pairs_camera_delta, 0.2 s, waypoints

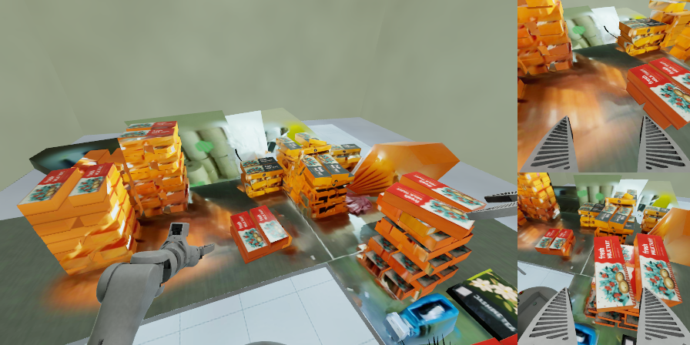R 602 93 564, -36 33 87, 85 -27 46, 119. L -232 271 767, 0 19 98, 100 1 -1, 119. Base. Camera 781, 0 -86 -50

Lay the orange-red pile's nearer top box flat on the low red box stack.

R: position x=+0 y=+0 z=+0 rotation rx=-0.1 ry=+0.0 rz=+0.1 | L: position x=+0 y=+0 z=+0 rotation rx=+0.1 ry=-0.1 rz=+0.0 | base forward=+8 left=-5 turn_left=+1.1
